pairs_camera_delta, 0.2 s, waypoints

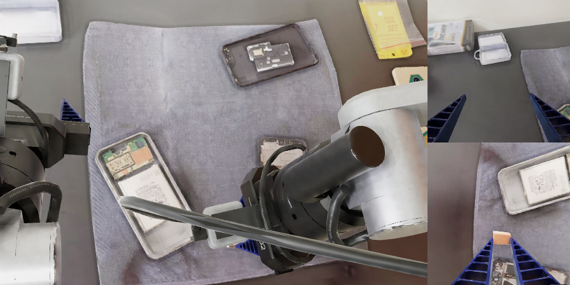R 31 119 694, -48 38 79, -26 -92 29, 28. L -233 -50 629, -18 -56 81, 96 7 26, 103. Camera 705, 25 -35 -90

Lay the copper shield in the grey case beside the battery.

R: position x=-31 y=-3 z=-9 rotation rx=+1.1 ry=-1.7 rz=-4.1 grip=-10
